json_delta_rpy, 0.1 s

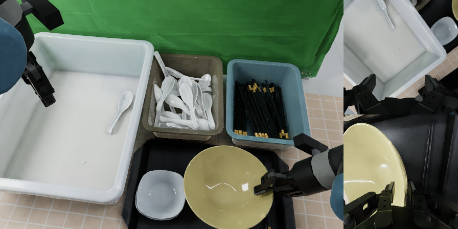R 306 -190 73, -3 56 -83, 5 -83 -56, 26. L 334 303 351, 0 -2 -100, -64 -77 1, 85. Camera 4 -2 792, 57 8 -82, 14 -99 0

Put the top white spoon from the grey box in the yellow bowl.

{"right": {"position": {"x": 0.4, "y": -3.4, "z": 5.5}}}
